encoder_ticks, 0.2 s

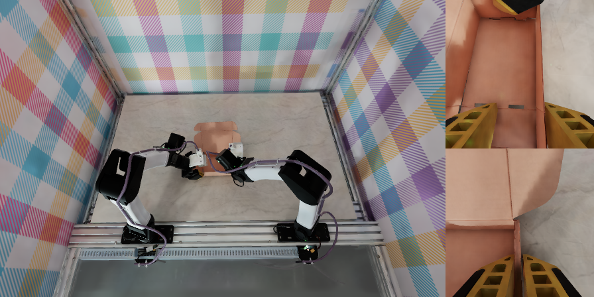R joints 52 105 52 -8 30 42, 309 -47 32, 65 4 -76, 4 -100 -2, 6. L joints -19 99 45 -16 37 60, 275 104 28, 6 -66 -75, -100 -8 -1, 47. Camera -162 0 963, 50 0 -86, -1 -100 -1
2638,3238,2644,1962,2385,2526,6,1831,3171,2562,1866,2471,2726,47

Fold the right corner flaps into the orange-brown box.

2635,3239,2643,1968,2387,2525,0,1898,3152,2526,1881,2554,2745,58
